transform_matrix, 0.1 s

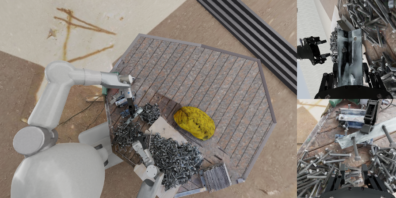R 343 57 158, -13 84 -53, 99 15 0, 30. L 365 179 131, -18 -91 -38, 21 34 -92, 44. Camera 474 155 970, 4 11 -99, 93 -38 0
right matrix: -0.083 0.988 -0.129 0.343 0.519 0.153 0.841 0.057 0.850 0.003 -0.526 0.158; gripper: 0.030
left matrix: -0.961 0.212 -0.176 0.365 0.242 0.341 -0.909 0.179 -0.133 -0.916 -0.379 0.131; gripper: 0.044

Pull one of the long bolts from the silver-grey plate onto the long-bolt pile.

right matrix: -0.095 0.984 -0.149 0.346 0.510 0.176 0.842 0.060 0.855 0.004 -0.519 0.156
left matrix: -0.962 0.208 -0.178 0.365 0.241 0.341 -0.909 0.178 -0.128 -0.917 -0.378 0.130; gripper: 0.000
